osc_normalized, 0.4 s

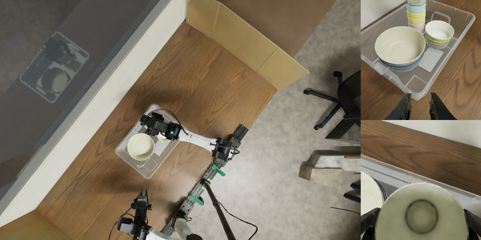R 501 -96 211, 63 21 -75, 32 -95 0, 77. L 281 208 260, 48 -73 -49, -83 -55 1, 20. Camera 307 -146 1443, 5 -6 -100, -79 -61 0

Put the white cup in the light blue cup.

[0.016, 0.007, 0.008, -0.001, -0.009, 0.000, -0.94, 0.000, 0.000, 0.000, 0.000, 0.000, 0.000, 0.56]
